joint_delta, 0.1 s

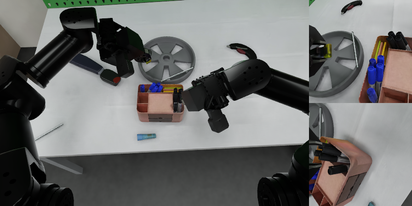R joints -52 -52 67 -126 60 -47 64, 363 -107 176, 41 25 -88, -47 88 3, 28. L joints -68 34 -72 -69 -30 -45 -46, 535 44 213, 23 -55 -80, -5 82 -57, 20. Camera -1 -1 857, 46 2 -89, -3 -100 -4

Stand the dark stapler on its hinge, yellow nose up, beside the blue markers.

R500500500500500500500501 L585579570332617694427480
